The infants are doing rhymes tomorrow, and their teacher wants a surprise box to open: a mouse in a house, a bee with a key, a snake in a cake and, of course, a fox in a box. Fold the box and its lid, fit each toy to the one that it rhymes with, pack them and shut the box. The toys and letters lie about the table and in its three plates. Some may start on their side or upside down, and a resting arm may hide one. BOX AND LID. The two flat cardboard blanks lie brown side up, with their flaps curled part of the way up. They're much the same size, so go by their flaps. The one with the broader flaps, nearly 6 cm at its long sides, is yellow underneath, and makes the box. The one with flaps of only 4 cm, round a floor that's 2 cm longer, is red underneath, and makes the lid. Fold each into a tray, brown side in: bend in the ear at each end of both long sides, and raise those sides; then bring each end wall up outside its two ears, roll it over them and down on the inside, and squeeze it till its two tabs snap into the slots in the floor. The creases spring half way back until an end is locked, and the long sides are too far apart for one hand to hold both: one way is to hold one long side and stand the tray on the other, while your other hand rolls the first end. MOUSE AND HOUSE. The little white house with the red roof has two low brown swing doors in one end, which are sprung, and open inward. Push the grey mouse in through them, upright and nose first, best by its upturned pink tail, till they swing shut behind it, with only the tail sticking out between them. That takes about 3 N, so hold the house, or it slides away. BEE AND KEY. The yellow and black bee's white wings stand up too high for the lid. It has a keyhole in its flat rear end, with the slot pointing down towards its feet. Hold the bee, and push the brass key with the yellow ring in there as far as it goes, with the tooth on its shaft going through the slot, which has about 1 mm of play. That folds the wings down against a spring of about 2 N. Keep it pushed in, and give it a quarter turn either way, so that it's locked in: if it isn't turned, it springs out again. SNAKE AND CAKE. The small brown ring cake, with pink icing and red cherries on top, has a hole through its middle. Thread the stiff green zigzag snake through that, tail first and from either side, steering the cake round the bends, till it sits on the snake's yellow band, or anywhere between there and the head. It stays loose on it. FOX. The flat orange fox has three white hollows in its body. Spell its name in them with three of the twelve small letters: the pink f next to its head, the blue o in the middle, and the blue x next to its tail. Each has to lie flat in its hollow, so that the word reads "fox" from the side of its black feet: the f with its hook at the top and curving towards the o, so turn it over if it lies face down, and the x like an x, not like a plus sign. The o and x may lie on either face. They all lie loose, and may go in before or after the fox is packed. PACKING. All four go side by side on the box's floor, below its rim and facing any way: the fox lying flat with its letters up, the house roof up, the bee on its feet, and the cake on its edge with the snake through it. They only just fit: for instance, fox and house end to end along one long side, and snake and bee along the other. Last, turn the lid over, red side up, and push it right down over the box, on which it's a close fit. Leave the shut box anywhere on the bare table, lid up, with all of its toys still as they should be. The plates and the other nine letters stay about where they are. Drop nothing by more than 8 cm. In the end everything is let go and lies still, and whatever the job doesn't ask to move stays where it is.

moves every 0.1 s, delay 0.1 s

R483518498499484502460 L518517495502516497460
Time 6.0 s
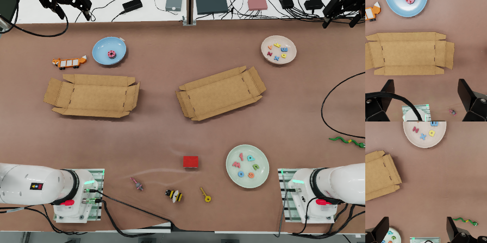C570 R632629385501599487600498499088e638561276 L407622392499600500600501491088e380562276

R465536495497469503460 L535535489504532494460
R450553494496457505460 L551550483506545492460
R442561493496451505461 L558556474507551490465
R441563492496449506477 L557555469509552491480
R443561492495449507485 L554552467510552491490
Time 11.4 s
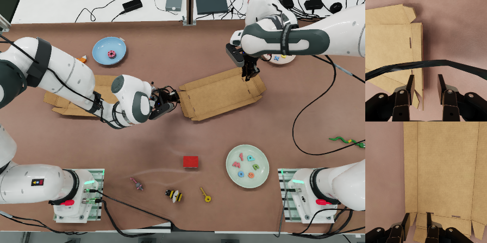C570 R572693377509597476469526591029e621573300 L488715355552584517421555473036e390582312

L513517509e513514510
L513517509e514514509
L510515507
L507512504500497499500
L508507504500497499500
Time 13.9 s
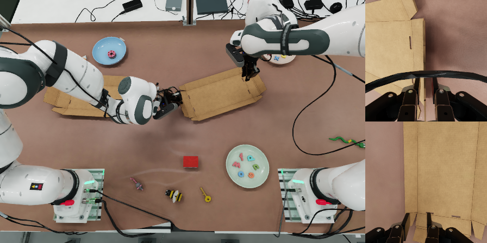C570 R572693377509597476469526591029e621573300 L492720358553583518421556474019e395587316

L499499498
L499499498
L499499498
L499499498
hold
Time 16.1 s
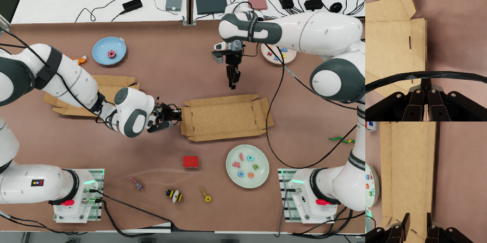C570 R559710373507576436489565575029e610606326 L493720335556583504417556493003e390586316

R484504498492503498500 L501499502e502497497
R484505498492503498500 L499500504
R484505497492503498500 L498501505
R484505497493503498500 L501500502
R487503497495502498500 L502500500
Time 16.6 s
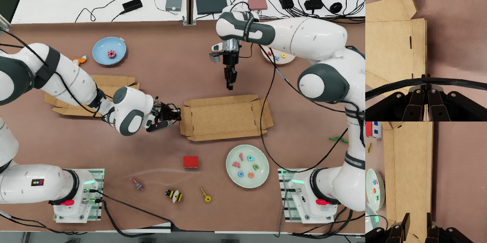C570 R556712373505570428493572569029e608617330 L492720336557582504418557493003e389586316

R489501498496502498500 L503500500
R490497497497501498500 L502501500
R491495497 L502501501
R492495496 L502501501
R492496495 L502501502
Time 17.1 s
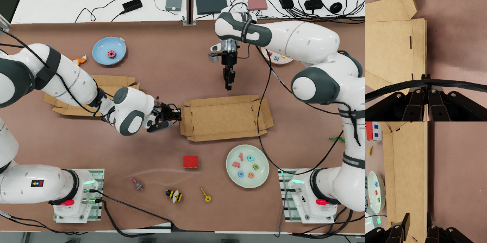C570 R555713374505568426495574567029e607623331 L493720335556583504417556494003e390585314

R494498496 L502501501
R496500498
hold
R501501501
R503501501
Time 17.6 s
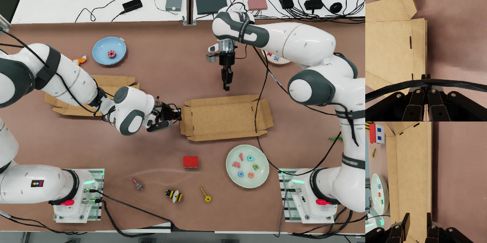C570 R552712372506566425495575566029e605625331 L493720336556583504417556494003e390585314

R503500501
hold
hold
hold
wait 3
R499510496 L501501500500500500527
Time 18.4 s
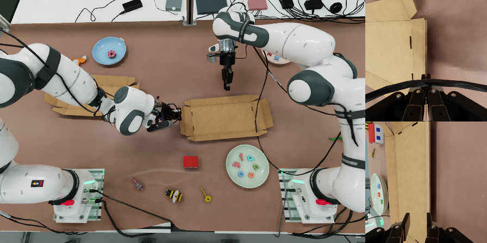C570 R553713373505566425496575566029e605626331 L493720336556583504417556494003e390585314

R499521494 L501501500500500500527
R498531491 L501501500500500500526
R497540490 L500500500500500500514
R499534487 L493487500
R500526485 L486475499
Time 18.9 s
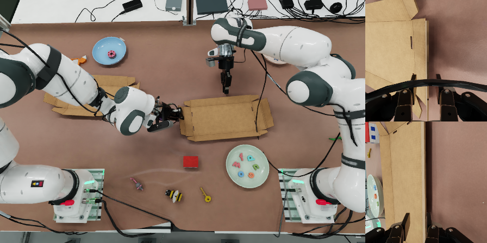C570 R552718371506566425497575566029e605627331 L493720336556583504417556494030e391585315

R501516485 L481465499
R501507488 L478469498
R502501490 L476471497501500503500
R502497491 L478475495502500504500
R502497491 L482476493502501504500
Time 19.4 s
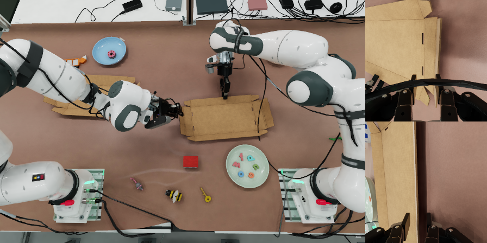C570 R552725366506566425497575566029e605626331 L493711337559581503420559492030e383581313

R502498491 L483478494502501505500
R502499492 L483482495502501505500
R502500493 L483486496502500505500
R502500494 L483488496503500505500
R501500494 L484490496503500505500
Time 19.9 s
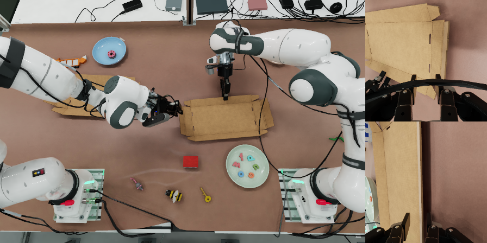C570 R552725365506566425497575566029e605623330 L492703336559581502420559492030e378577309

R501500494501500503500 L484490496503500505500
R501500495501500503500 L484492497502500505500
R502500495 L483495498502500505500
R503499496 L483498498503500505500
R503499497 L484500497503500505500
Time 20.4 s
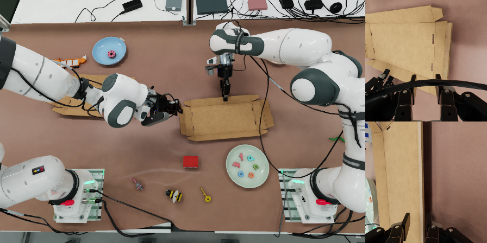C570 R552725364506566425497575566029e605621330 L492700336559581502420559492030e376576306

R502499498 L485500497503500505500
R502499498 L486500497503500505500
R502499498 L487499499503500505500
R502499497 L489499501503500504500
R500499498 L493499502502500502500
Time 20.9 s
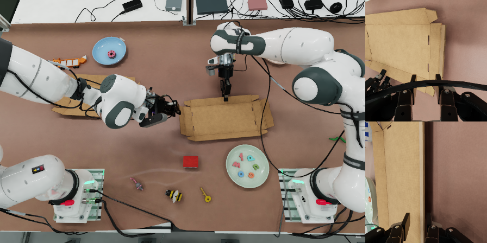C570 R553725363505567426496574567029e606620330 L489700335557582503418557493030e376574304

R499500498 L497499503
R498500499 L501499502
R497500500 L503499501
R498500500 L504499500
L504499500
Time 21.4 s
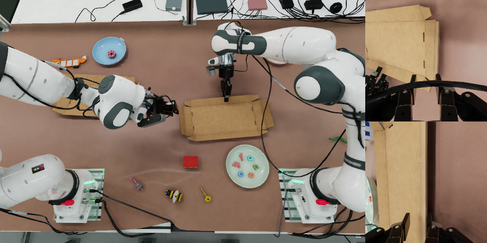C570 R553725363505567426495575566029e606618330 L487700336555583505417555494030e377572301

L504499500
L504499500
L504499500
L504499500
L504499500
L504500500
L503500499
L503501499
L502501499
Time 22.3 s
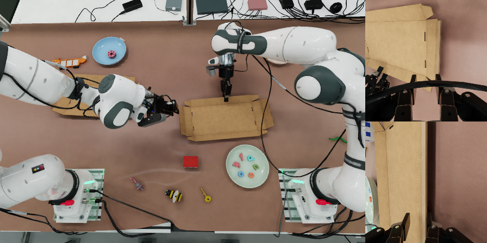C570 R553725363505567426495575566029e607618330 L488700336555583505417556494030e377572301

hold
hold
hold
L498501501
L498501501
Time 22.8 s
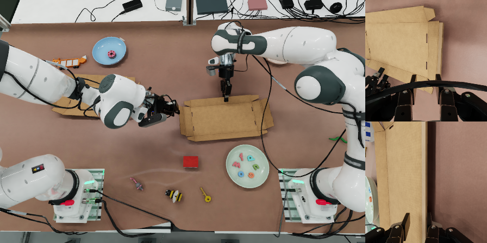C570 R553725363505567426495575566029e607618330 L489700335556583503418556493030e376573303

R500501501500500499470 L498501501
R500501501500500499470 L498501501
R500501501500500499472 L498501501
R500501501500499499489
hold
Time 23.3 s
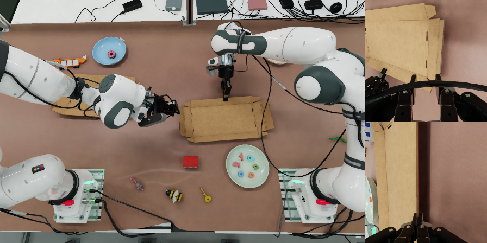C570 R552725363504567425496575566004e607618330 L489700335556583503418556493030e376573303

hold
hold
hold
hold
hold
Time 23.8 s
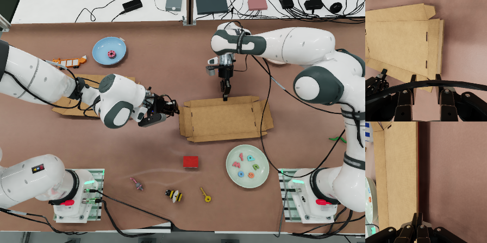C570 R552725363505566425495575566004e606619330 L488700336556583503418556494030e376573303

hold
R498493502506500500496
R496485506511499501496
R493484509518499501496
R493483509522499502496
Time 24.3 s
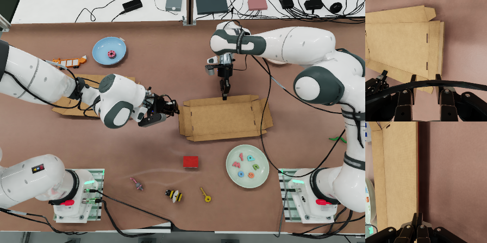C570 R551724365505570429495571570004e606617329 L488700336556583503418556494030e376573303

R495485506525499502496
R499487503525499502496
R502490500525499501496
R504492500524499501496
R505494501524499501496 L504496499500492503500
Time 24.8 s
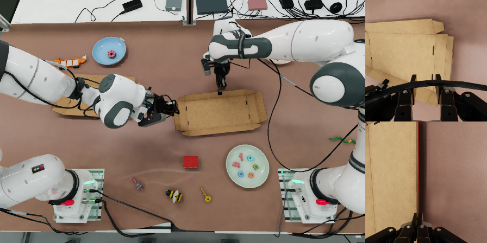C570 R545721371504588453491547588004e606601321 L488700336556583503418556494030e377573302

R505494502525500502496 L508492498498485504500
R506495503525500502496 L514493497497475507470
R510494500518500501496 L514491499498477507470
R511493500518500501496 L514491502500477509471
R512494500513501501496 L515484505501477507487
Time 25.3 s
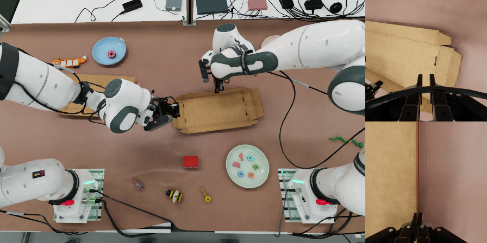C570 R541721373502598478488522597004e606589313 L491702333551586507417551478006e385570296

R506495509516500501496 L510490503500478506500
R507495508512501501496 L509490499499479505500
R508495505508501501496 L508490496499481503500
R511495501505501500496 L509486494498481501500
R505495510510500501496 L510490491497482502500
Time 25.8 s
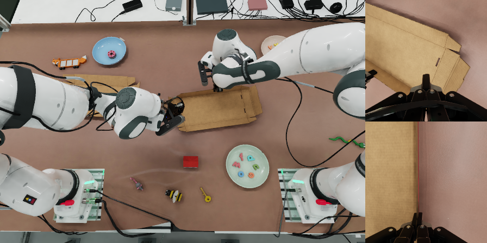C570 R539721376501600491487509599004e606586309 L494701334542589518420546462000e399566281

R505495510510501501496 L510492489497481502500
R506495505508501501496 L509492490497478503500
R509495500505501500496 L508495487497476503500
R511495499503501500496 L506495486499472503500
R512494499503502500496 L505495489500475502500
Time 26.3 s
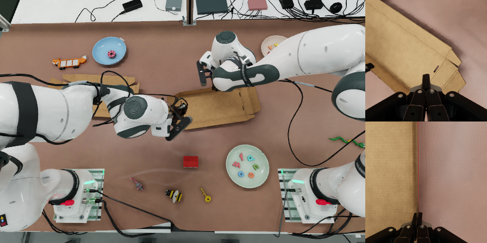C570 R538721379500600497486503599004e605586309 L496699331536590525429544445000e403566272

R512494499503502500496 L505496486501469503500
R511495497 L504496490501472502500e501499490
R509497495 L503496485503466502500e501499490
R506500495 L501495490504472501500
R503501496 L498494484506463500500
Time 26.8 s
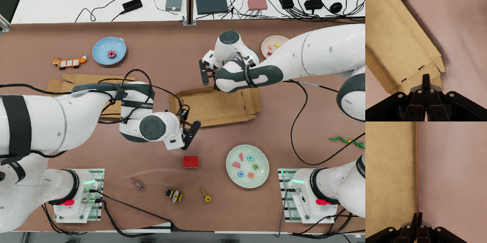C570 R540719379500600500488500599004e606584307 L497699324523591535450541424000e405565266

R500507499 L491494477509456498500
R499512500 L485495469513449497500
R498514501 L488517472512457496500
R498515502 L492539479511467497500
R497516503 L496539494508480498500
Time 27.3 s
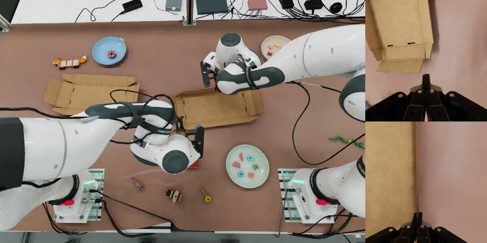C570 R542720377500600500488500599004e606583306 L492701313499587549499549413000e407566260

R496516504 L499531505506488500500
R495514505 L505517507504494500500
R495512505 L509506504502496499500
R495510505 L509501502501497498500
R495508505 L507500500501497498500
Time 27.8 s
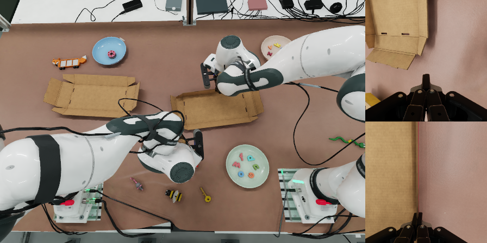C570 R542722377500600500488500599004e606584306 L490710312493584554508554416000e415570256

R495508505 L504502500
R495507505 L502503500
R495506505 L500504499
R495503505 L500503499
R496502504 L500502498
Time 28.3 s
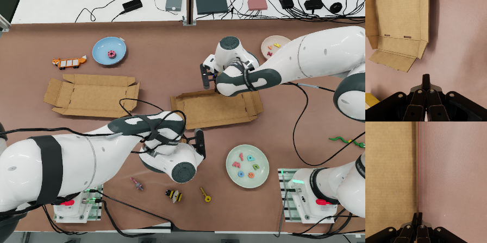C570 R542724377500600500488500599004e605585307 L492709313493584554511554417000e416570256

R498501501
hold
R501501498
R501501498
R501501498
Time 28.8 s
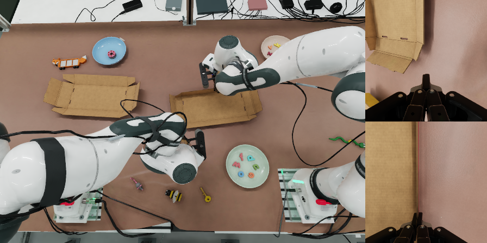C570 R540724379500600501488499599004e605586308 L492710312493584554511555417000e417571255

R501501498
R501501498
R501501498
R501501498
R501501498
R501501498 L502512506
R501501498 L504526512
R501501498 L507539517
R501501498 L509539517
R501501498 L509543519
R501501498 L509544518
R501501498 L507533521
